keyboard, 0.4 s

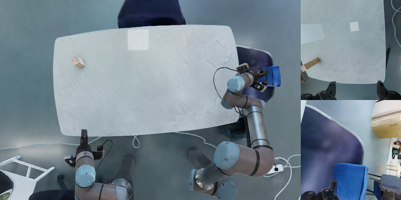R 675 1404 162, 74 63 25, 58 -78 23, 66. L -324 1232 -185, -27 88 40, -13 38 -92, 75. Camera 2284, 2 100 0, 100 -2 0

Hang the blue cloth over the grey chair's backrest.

-
